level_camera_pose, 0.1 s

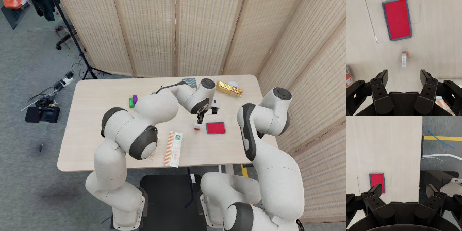R 399 944 435, -2 100 0, 3 0 -100, 85. L 161 1079 582, -1 100 -1, -13 -1 -99, 60. Camera 1245, 0 88 48, 100 0 0
R600736359498600500503500400085 L540770396499600499487499401060

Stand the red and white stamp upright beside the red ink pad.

done
